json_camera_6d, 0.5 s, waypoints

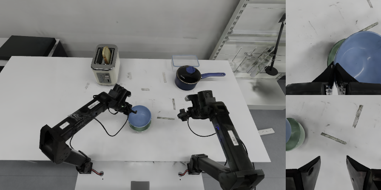R 215 109 806, -39 21 90, 90 -11 42, 45. L -72 91 851, 41 31 86, 82 29 -50, 3. Camera 883, 2 -54 -84
{"right": {"position": [0.215, 0.109, 0.806], "rotation": [-0.186, -0.971, 0.147, 0.901, -0.109, 0.420], "gripper": 0.045}, "left": {"position": [-0.072, 0.091, 0.851], "rotation": [0.402, -0.905, 0.139, 0.819, 0.287, -0.497], "gripper": 0.003}}

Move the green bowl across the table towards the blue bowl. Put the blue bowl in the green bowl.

{"right": {"position": [0.215, 0.109, 0.806], "rotation": [-0.188, -0.971, 0.146, 0.901, -0.111, 0.420], "gripper": 0.045}, "left": {"position": [-0.069, 0.115, 0.886], "rotation": [0.389, -0.911, 0.140, 0.812, 0.267, -0.518], "gripper": 0.000}}
